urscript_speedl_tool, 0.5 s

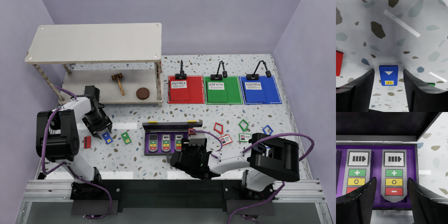R 86 933 366, -1 46 89, 100 0 1, 49. L -314 951 430, -5 100 5, 81 1 59, 49. Camera 964, -2 87 50, 100 2 0

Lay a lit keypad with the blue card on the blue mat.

speedl(in_tool([0.010, 0.002, -0.005, -0.01, 0.00, -0.01]), a=5) # right
rq_move(255) # right
speedl(in_tool([0.002, 0.000, -0.012, -0.01, -0.01, 0.00]), a=5) # left
rq_move(255) # left
